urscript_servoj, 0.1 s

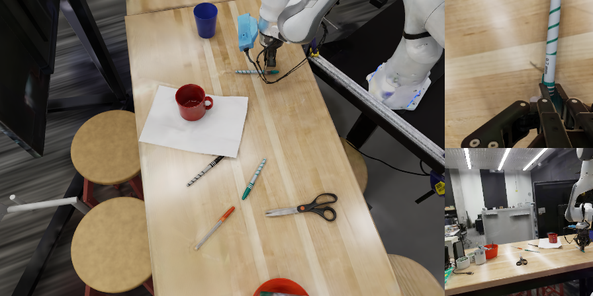R joints -21 3 -30 -153 19 154 155, 260 -314 14, 7 8 -99, -68 -73 -11, 12. Camera 863 129 896, -30 -33 -89, -74 67 0
servoj([-0.3617, 0.0594, -0.5239, -2.6718, 0.3264, 2.6956, 2.7020])
rq_move(220)

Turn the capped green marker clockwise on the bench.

servoj([-0.3614, 0.0453, -0.5286, -2.6733, 0.3039, 2.6866, 2.7173])
rq_move(125)
